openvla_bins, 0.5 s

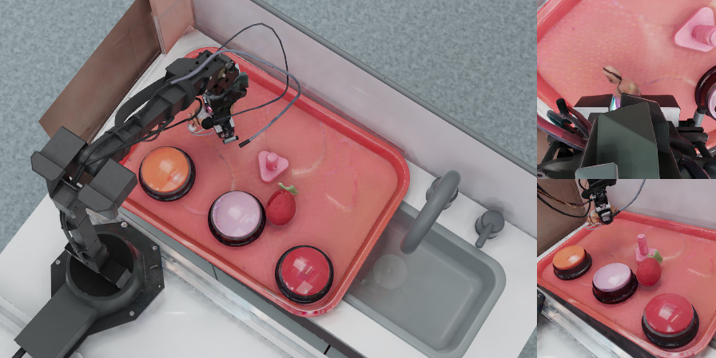R -75 -98 1327, 0 28 96, 35 90 -26, 18. Camera 1341, 0 -28 -96

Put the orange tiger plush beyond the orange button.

118 130 151 129 133 140 0
